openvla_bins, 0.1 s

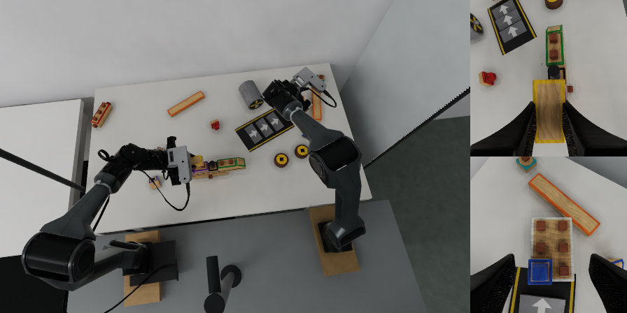R 219 -202 941, 42 3 91, 61 73 -30, 81. L -142 16 823, 58 5 81, 14 98 -16, 30. Camera 908, -2 -37 -93

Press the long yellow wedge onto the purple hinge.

128 128 128 128 128 128 220 128 128 128 128 128 128 0
